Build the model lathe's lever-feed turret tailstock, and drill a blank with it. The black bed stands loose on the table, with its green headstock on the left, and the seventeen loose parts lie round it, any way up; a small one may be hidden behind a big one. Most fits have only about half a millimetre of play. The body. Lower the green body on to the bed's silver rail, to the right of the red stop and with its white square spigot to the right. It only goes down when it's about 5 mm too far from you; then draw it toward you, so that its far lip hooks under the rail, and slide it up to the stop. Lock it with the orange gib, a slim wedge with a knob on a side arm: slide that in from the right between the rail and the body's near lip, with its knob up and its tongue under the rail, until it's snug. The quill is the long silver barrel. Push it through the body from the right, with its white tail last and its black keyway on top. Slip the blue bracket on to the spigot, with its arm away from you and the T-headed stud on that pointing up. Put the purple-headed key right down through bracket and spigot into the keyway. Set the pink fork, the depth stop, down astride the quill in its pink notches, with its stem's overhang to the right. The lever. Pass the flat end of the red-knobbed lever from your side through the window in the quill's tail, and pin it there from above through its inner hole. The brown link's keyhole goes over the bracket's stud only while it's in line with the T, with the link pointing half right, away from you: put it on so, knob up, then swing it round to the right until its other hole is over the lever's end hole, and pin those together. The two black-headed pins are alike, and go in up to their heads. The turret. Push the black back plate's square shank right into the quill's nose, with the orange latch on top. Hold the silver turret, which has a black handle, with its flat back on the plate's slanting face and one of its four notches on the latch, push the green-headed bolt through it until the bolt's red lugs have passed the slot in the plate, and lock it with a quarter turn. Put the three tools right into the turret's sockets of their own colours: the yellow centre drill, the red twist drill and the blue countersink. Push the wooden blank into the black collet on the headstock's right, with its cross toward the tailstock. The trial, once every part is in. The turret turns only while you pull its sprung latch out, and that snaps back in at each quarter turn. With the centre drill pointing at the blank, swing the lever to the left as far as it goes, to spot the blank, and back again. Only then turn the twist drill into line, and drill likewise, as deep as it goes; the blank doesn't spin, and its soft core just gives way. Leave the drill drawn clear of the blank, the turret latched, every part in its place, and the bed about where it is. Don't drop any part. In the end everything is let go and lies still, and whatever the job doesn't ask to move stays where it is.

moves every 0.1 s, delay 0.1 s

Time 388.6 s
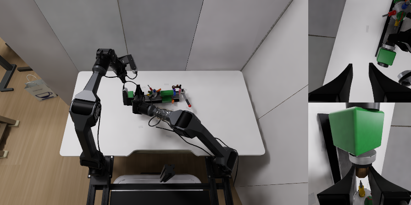C563 R480741383497572569494431572021 L461703396518594529536521409027

R499499498
R499499499
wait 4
R500499499500500500514
R500499500500500500513
R502500501500500500508
R504501503
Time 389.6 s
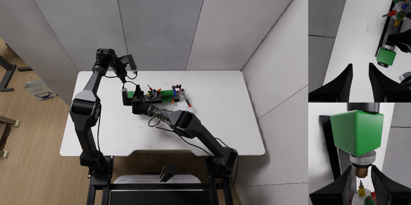C563 R479740383496572569494431572033 L461703396518594529536521409027

R503501502
R503501503
R504501503
R503501503
R503501503
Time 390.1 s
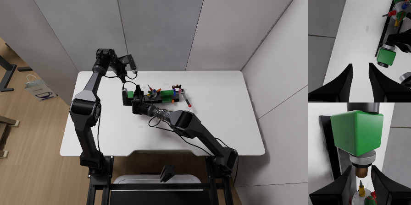C563 R479740383496572569494431572033 L461703396518594529536521409027

R503501502
R503501502
R503501502
R503501502
R503501502
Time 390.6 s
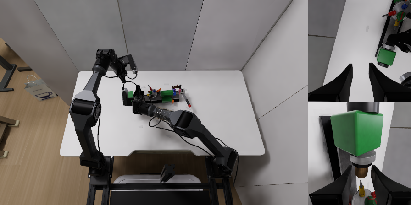C563 R479740383496572569494431572033 L461703396518594529536521409027

R503501502
R503501502
R502501502
R502501502
R503501501
R504501501
R503501501
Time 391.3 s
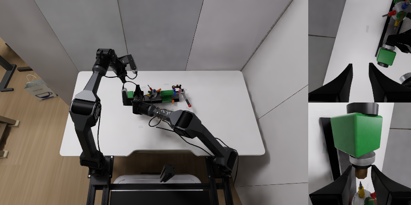C563 R479740383494572569494431572033 L461703396518594529536521409027

R503501500
R503501500
hold
L497499499
L493498498
L486496497
L481494496
L474491494500499500500
L470488491
L468487490501500500500
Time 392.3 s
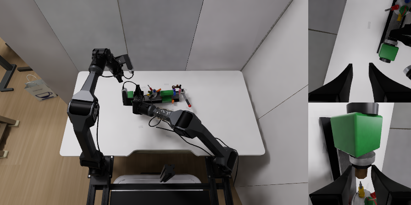C563 R479740383495572569494431572033 L455702396518594529536522409027

L468488489
R502494494 L469488489
R504487488 L469488489500500500500
R505472484 L470489487500498499500
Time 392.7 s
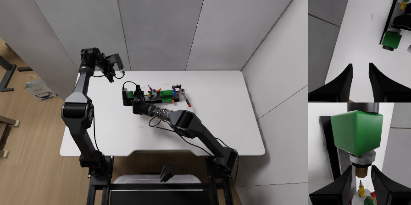C563 R480740382495572569494431572033 L445698394517593531537523410027

R502458481 L470490486499497498500
R513451481497504504500 L473493483498494494500
R527451482492508507500 L477496481496491492500
R549470482487516513495 L485499481495490490500
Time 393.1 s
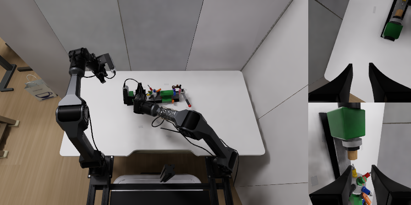C563 R484727378496573568498431573033 L435696391519593532542521412027

R564487483485522518495 L491500481494489489500
R572502485485528521500 L497502482494489488500
R569507485486531523500 L500502482493488487500
R562507485488532524500 L502503483493488488500
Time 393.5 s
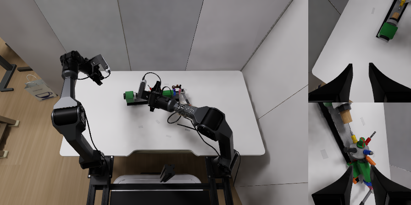C563 R503721373500581558523443579029 L432697387524592530553513416027

R559507485490533524500 L504503484493488488500
R556508486492534524500 L505504485493488488500
R554508487493534524500 L506504485492488488500
R551508488494534523500 L507504485492488488500
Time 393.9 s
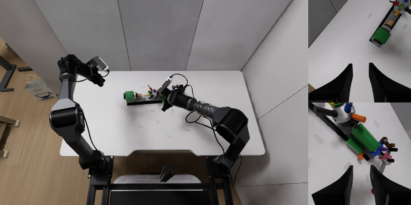C563 R526724368501588548563463568029 L433699383532591527565500424027

R550508489495535522500 L508504486492488489500
R548510489497536521500 L509504486492489489500
R547512490498536521500 L509504486491489489500
R535520494499529517500 L509504486491489489500
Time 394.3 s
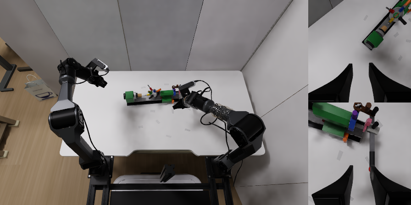C563 R548727363500591542594486532029 L436702379540588524574484435027

R524527498500521513500 L510504486491489489500
R509529504501511508500 L510504486491489489500
R501530509501504505500 L511504487490489489500
R498520508 L508501490493492492500
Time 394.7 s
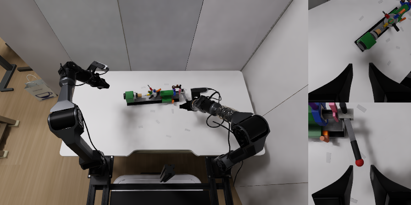C563 R557736362499591541600498508029 L439704376547586521579470447027

R497510505 L504499493496496495500
R497504503 L502498495499499498500
R498503502 L501497495
R498502501 L501497495
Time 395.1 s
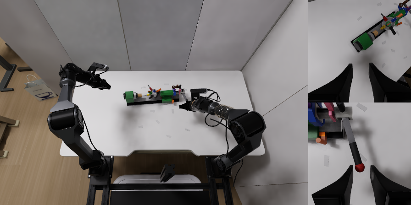C563 R557739363498591541600499508029 L440705375550584520580464452027

R498502501 L500497495
R498502501 L500498496
L501498497
L501499498
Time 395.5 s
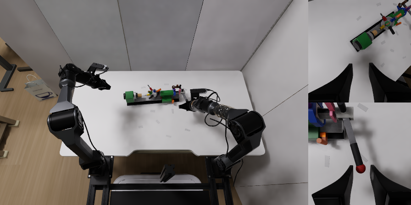C563 R556739364497591542600500508029 L440704374550584520580464453027

hold
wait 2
R500503502 L504503498496496497500
R500507503 L507505495493493493500
R500506503 L510508493491490491500
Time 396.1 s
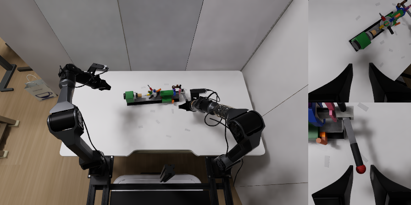C563 R556740364497591541600500508029 L441704374551584520580463453027

R500503502 L512509492490490491500
L513509493490490491500
L513508494490489491500
L513509495489489491500
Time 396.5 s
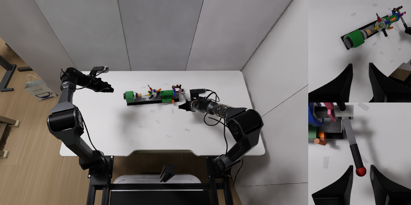C563 R556741365497591541600500509029 L445707370558580516579448468027

L514509496489489492500
L516510496489490492500
L518512496489490492500
L521514497489491492500
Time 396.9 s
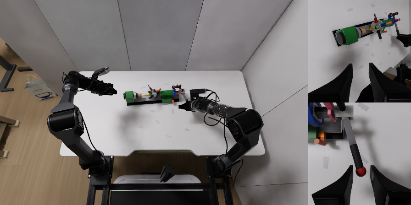C563 R556741365497591542600500509029 L450709368564575514577437485027

L524515498488491492500
L527516499488492493500
L529518500488492493500
L530517501490494495500
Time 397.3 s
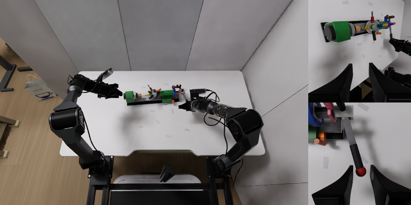C563 R556741365497591542600500509029 L458712366570571511571430500027

L530517503491496496500
L530516505494498498500
L531516506496499499500
L531515507
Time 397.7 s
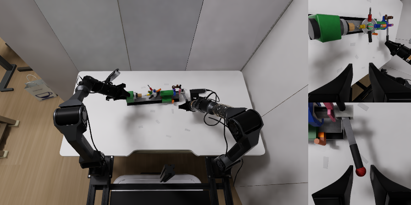C563 R556741365497591542600500509029 L468716367573568508567427509027

L531515507498500500500
L530514508
L530514509
L528512509
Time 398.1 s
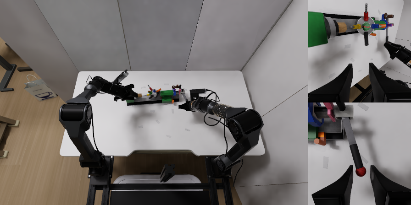C563 R556741365497591542600500509029 L478720368573568506567426510027

L525511509499500500500
L520510508
L516509507
L511507506
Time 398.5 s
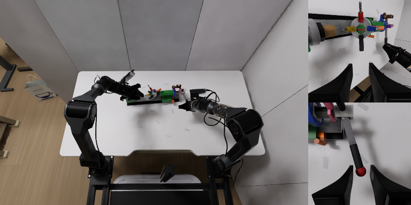C563 R556741365497591542600500509029 L485722369574567505567426510027

L508506505
L505505505
L504505504
L503505504
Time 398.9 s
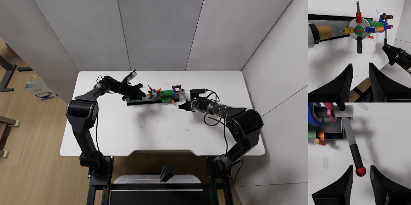C563 R556741365497591542600500509029 L487723370574567505567426510027

L502504503
L502504503
L502504503
L501504503
L501502502
L500501501
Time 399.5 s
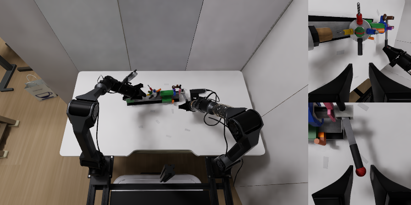C563 R556741365497591542600500509029 L488724371573568505567427511027

hold
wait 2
R497500500
R494501499
R489501498
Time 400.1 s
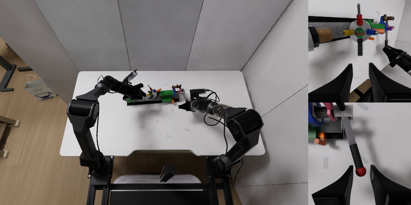C563 R556742365497591541600500508029 L488724371573568506567427511027

R485502498
R480501497
R477499497
R475497498
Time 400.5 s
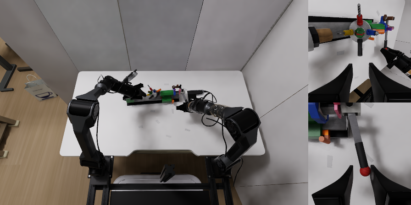C563 R552743363497591541600500508029 L488724371573568506567427511027

R474497499
R476496500
R478496500
R482496501
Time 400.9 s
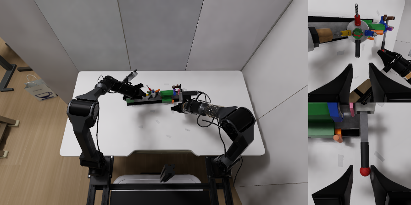C563 R546743362497591541600500508029 L488724371573568506567427511027

R485497501
R489497501
R491497501
R494497501
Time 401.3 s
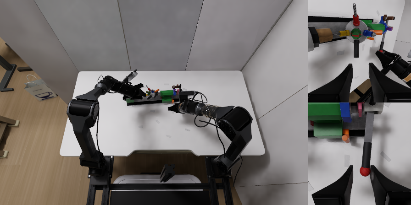C563 R541743362497591541600500508029 L488724371573568506567427511027

R495497501
R496496501
R496496502
R496496502
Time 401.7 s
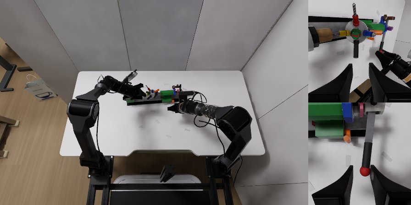C563 R541743362497591541600500508029 L488724371573568506567427511027

R496497501
R498499500
hold
hold
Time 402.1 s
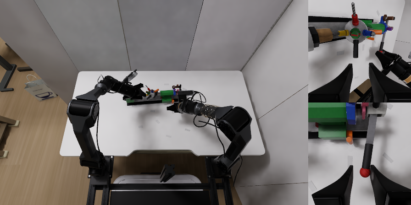C563 R540742363496591542600500508029 L488724371573568506567427511027

hold
R499500500
R498500500
R495500500
R493500500
R494500500
R494500501
R493500501
